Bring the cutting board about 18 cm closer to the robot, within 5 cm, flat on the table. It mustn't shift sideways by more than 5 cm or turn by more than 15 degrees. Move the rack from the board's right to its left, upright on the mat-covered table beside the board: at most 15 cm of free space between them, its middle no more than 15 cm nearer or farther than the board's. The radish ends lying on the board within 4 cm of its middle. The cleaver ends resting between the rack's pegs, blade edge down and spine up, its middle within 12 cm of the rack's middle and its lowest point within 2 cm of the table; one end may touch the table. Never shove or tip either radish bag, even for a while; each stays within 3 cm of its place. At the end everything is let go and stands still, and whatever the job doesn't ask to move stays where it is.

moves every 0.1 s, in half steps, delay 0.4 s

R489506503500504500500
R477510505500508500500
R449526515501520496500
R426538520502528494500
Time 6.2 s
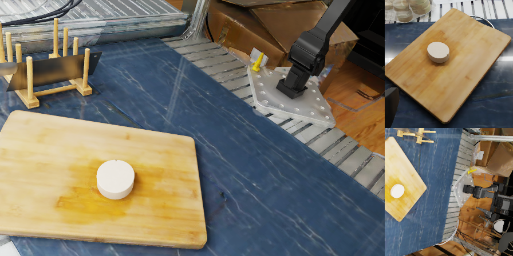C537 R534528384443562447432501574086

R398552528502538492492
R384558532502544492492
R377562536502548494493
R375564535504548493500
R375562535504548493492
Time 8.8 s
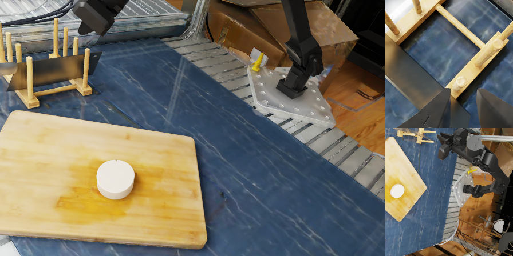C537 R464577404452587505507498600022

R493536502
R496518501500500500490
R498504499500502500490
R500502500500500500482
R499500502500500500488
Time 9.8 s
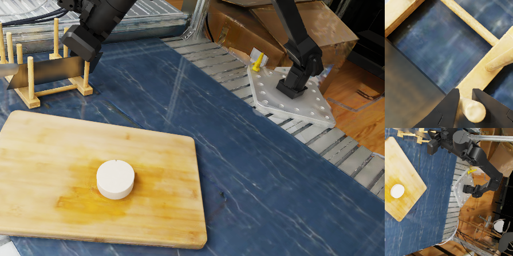C537 R460590404453588505506498600007

hold
R502488501
R502476501
R506454500
R509436497
R529428482
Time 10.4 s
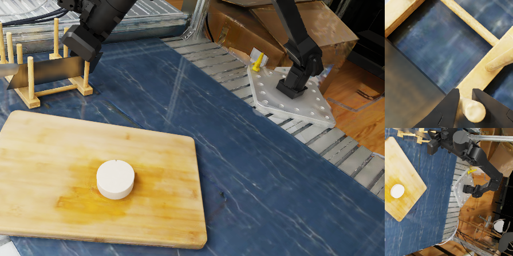C537 R460590404453588505506498600007

R552432471
R585456452499486502494
R607472442497470501494
R624486435497456501494
R634494430497448501494
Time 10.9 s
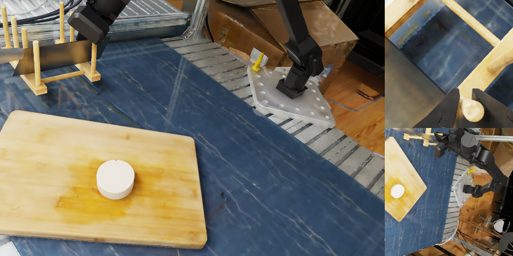C537 R465579402454589506506497600007

R636498431499446502494
R636498431499446502494
R636498431497446501494
R636498431497448501494
R636496431497448501494
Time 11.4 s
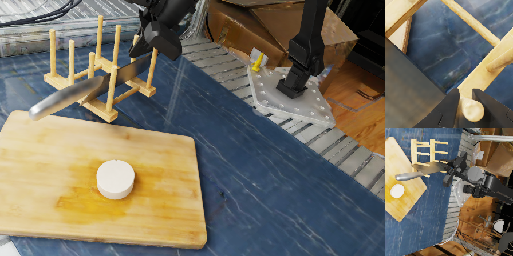C537 R494574387455589490475498597007

R636498431499446502494
R636500431497446501494
R638500431498446499494
R638498431498446499494
R638496431497446501494
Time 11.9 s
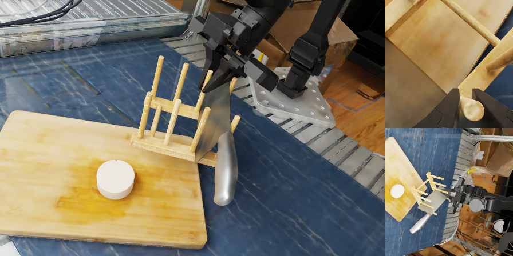C537 R528574371464589471435498576007

R632500436497450501494
R627498438497452501494
R601506449497460501494
R579516458498468499494
R547540473498484499494
